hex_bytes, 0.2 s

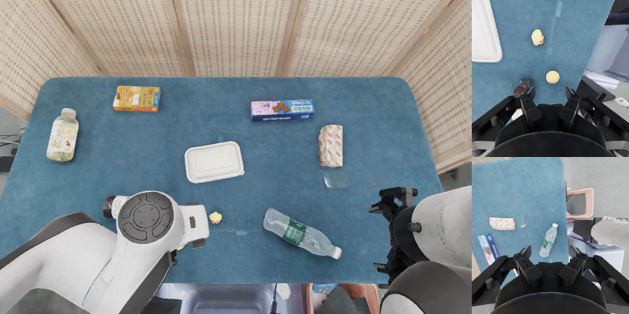R 254 450 17, 2 100 0, -10 0 -99, 85. L -161 650 26, -15 99 -4, 21 -1 -98, 68. Camera 760, 1 94 35, 100 -1 0

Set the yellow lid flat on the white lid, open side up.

80080080080080080000384082188A7F77F57D8333
